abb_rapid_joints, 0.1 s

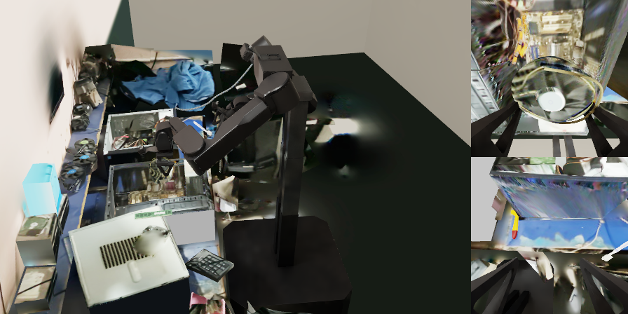R joints 39 11 -7 -128 -13 1 45, 326 -254 164, 70 4 -71, 5 -100 0, 99. L joints 62 -24 -84 93 77 70 -76, 553 106 204, 1 0 -100, 3 -100 0, 97. Torso joints 21. Base. Camera 417 1690 1324, -8 -82 -56, -100 10 0
T_ROB_R: MoveAbsJ [38.8,10.9,-7.0,-128.1,-13.1,1.4,45.3], vmax, fine, tool0;
T_ROB_R: g_MoveTo 98.9;
T_ROB_L: MoveAbsJ [62.0,-23.9,-84.3,93.4,76.8,70.4,-76.3], vmax, fine, tool0;
T_ROB_L: g_MoveTo 96.9;
Set_torso [21.0];
Set_base [0.0,0.0,0.0];

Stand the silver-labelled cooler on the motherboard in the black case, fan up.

T_ROB_L: MoveAbsJ [56.2,-22.9,-83.4,88.8,76.4,67.1,-72.2], vmax, fine, tool0;
T_ROB_L: g_MoveTo 80.0;
